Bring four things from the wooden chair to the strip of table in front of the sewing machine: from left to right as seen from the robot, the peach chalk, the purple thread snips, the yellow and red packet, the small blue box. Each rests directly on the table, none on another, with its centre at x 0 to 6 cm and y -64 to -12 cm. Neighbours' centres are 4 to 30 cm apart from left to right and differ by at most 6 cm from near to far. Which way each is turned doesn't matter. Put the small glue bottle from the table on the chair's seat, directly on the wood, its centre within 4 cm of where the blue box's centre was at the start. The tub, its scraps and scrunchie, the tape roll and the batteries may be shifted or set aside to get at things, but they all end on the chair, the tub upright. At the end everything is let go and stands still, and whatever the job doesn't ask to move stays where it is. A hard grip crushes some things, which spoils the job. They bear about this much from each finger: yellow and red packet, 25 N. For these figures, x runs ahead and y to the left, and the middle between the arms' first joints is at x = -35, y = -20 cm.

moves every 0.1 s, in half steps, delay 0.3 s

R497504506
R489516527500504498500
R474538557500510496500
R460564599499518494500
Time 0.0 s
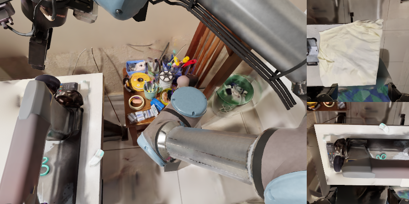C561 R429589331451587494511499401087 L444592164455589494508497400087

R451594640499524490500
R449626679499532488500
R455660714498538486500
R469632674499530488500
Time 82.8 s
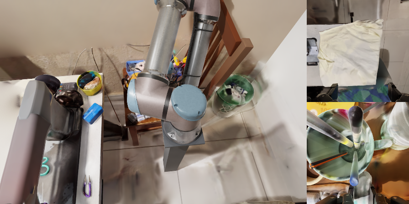C561 R501761395489599495597512523030 L444592164455589494508497400087

R496524500
R498518502
R498512502
R498508502
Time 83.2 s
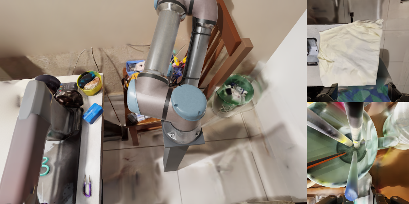C561 R500765395489599495597512523030 L444592164455589494508497400087

R500506502502500500514
R500504502502500500513
R500502502502500500513
R500502502500500500513
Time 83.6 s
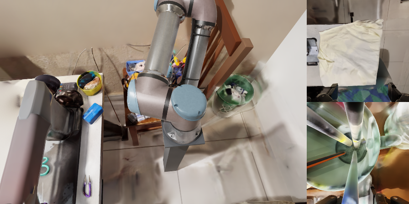C561 R500767395489599495597512523030 L444592164455589494508497400087

R500500502500500500511
hold
hold
hold
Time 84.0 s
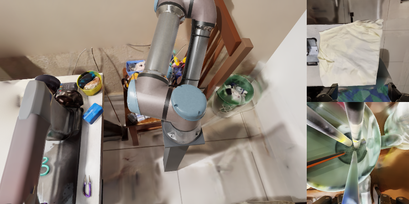C561 R500767395489599496597511523043 L444592164455589494508497400087

hold
hold
hold
hold
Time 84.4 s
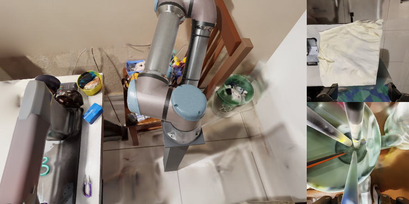C561 R500767395489599496597512523042 L444592164455589494508497400087

R502488498
R504476498
R506466495
R510458495
R515458492497486494500
R521460490495472489500
R527462487492460485500
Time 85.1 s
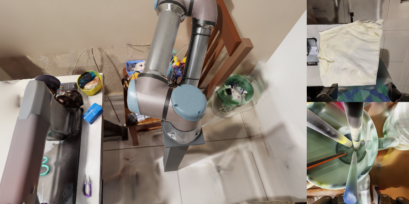C561 R500765395489599496597511523042 L444592164455589494508497400087

R531464487492450481500
R531470487490446479525
R531476487489442477525
R531482487489440475525
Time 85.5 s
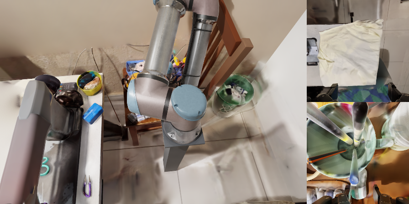C561 R503760394493600494595508531042 L444592164455589494508497400087

R529486489489438475525
R529488491489438475514
R529488491489438475500
R529488491489438475500
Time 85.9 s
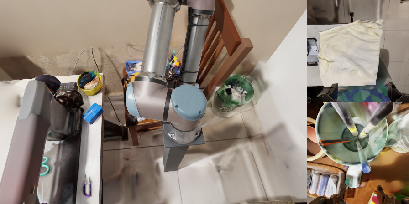C561 R506757392505599489585502552061 L444592164455589494508497400087

R529490491489438475500
R529492493489440477500
R529494493489442477500
R527496491489444477500
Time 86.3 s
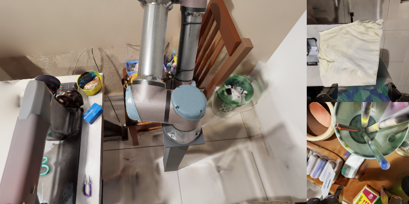C561 R510756391518598488569497573068 L444592164455589494508497400087

R527496491489446477500
R521498494492458483500
R519498494492460485500
R517500494492464485500
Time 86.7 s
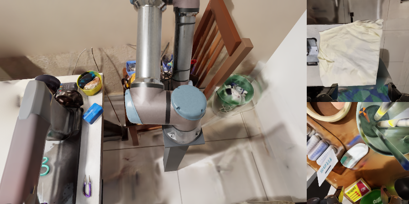C561 R513755390530595490548494587068 L444592164455589494508497400087

R517500494493466487500
R517500494495466487500
R515500494495468487500
R515500494495470489500
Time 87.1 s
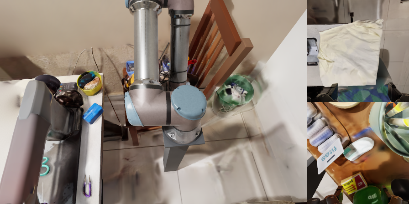C561 R515754390537592492534494594068 L444592164455589494508497400087

R513500495495472489500
R513500495495474490500
R511500495495476490500
R511500495495478490500
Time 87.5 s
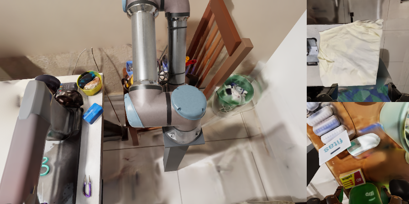C561 R518754389544590496519495598068 L444592164455589494508497400087

R510498495497480492500
R510498495497482492500
R510500495497482492500
R510500495497482492500
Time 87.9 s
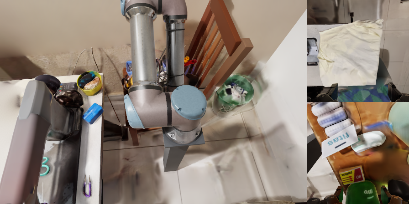C561 R519754389548588499509496600068 L444592164455589494508497400087

R510500495495482492500
R510500495495482492500
R510500495495482492500
R508500495497482492500
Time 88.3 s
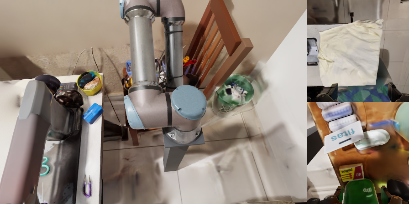C561 R520754389550586502501497600068 L444592164455589494508497400087

R508500495497482492500
R508500495497486494500
R506500497498490496500
R504500498498494498500
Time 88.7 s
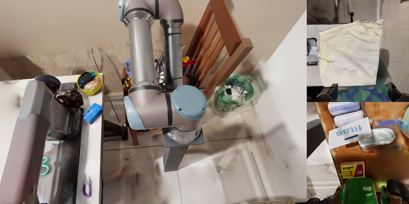C561 R521754388553585504494499600068 L444592164455589494508497400087

hold
hold
hold
hold
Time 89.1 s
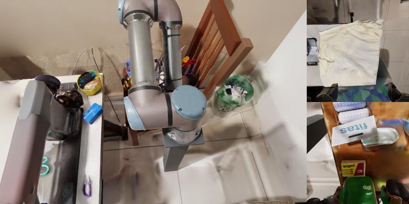C561 R522754388554584506489500599068 L444592164455589494508497400087

hold
hold
hold
hold
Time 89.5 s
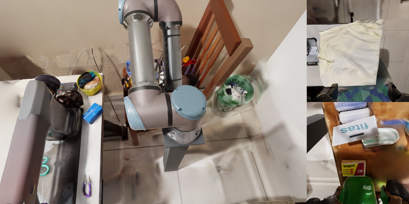C561 R522754388554584506488500599068 L444592164455589494508497400087

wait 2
R500512496
R499522490
R498532486
R498540486
R499534488
R499536490
R501538490
R503540490
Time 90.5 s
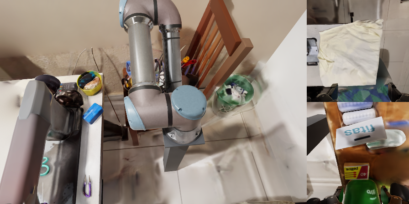C561 R522757386554584506488501599068 L444592164455589494508497400087

R507544489
R509546491
R510536495
R508528499
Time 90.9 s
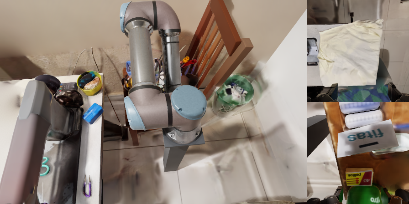C561 R522761385554584506488501599068 L444592164455589494508497400087

R508522501
R508518503
R508516503
R508514503
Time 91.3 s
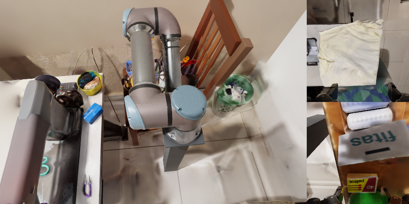C561 R523766384554584506488501599068 L444592164455589494508497400087

R506512503
R504510502
R502506502
R502504502502498500485
